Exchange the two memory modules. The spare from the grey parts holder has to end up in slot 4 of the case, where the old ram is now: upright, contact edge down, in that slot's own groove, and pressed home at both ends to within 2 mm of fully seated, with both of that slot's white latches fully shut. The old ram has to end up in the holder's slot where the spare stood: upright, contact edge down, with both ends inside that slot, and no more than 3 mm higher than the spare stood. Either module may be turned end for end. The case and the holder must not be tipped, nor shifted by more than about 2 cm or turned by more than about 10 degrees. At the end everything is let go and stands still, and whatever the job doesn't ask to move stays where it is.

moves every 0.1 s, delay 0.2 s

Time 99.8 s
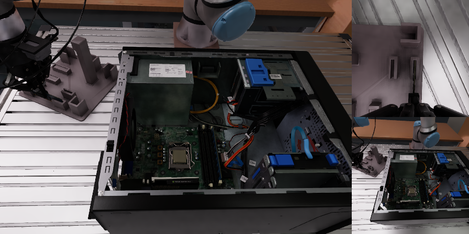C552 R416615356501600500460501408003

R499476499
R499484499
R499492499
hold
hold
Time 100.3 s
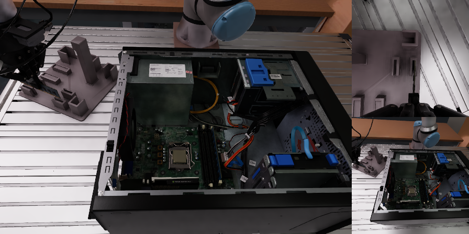C552 R416608356500600500460500408003

R503500508500500502497
R510500524502500505497
R513500531503500506497
R508499520502500504497
R501499506
hold
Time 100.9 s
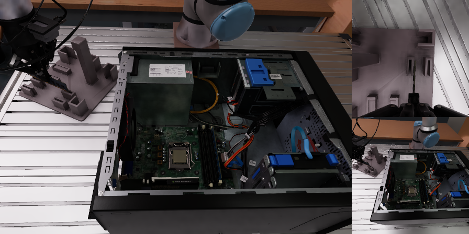C552 R419608364495600503460501408003

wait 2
R500503500
R501505501
R502509501
R501510501
R501507500
R501505500
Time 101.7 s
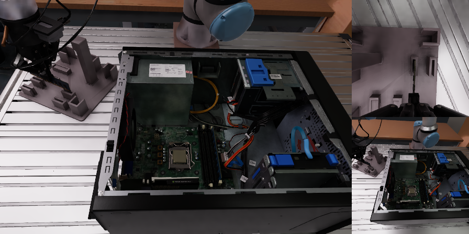C552 R420610365494600503460500408003

R502504499
R502506499
R502507499
R501507500499500498497
R500506500498500496497
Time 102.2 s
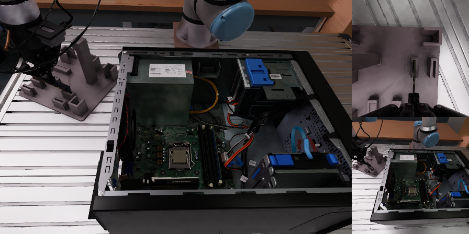C552 R420611365494600503460500408003

R500505501498500496497
R499505500
R500505500500500498497
R500505500
R500504500
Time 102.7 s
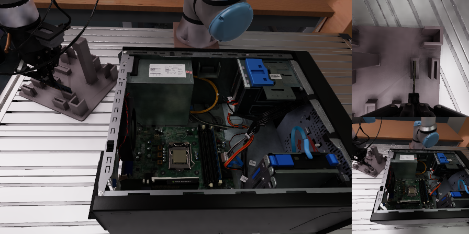C552 R420614365499600501460500408003

R500504500499500499497
R500504500
R500503501
R500504501
R500504501
